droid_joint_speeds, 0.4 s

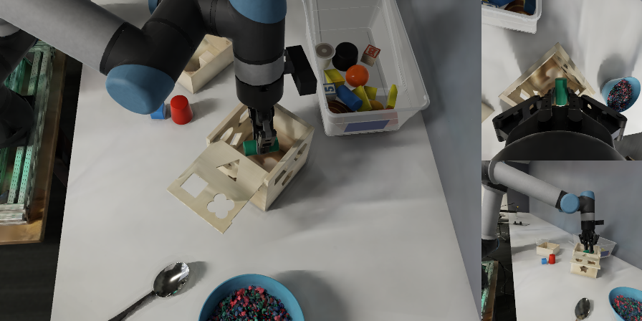R joints -207 -73 91 -116 -101 -35, 598 -211 140, 3 -23 -97, 12 -96 23, 25. Camera 542 -604 841, 2 45 -89, 100 -6 -1

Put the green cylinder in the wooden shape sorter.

[0.03, 0.13, 0.16, -0.36, -0.10, -0.01, 1.00]
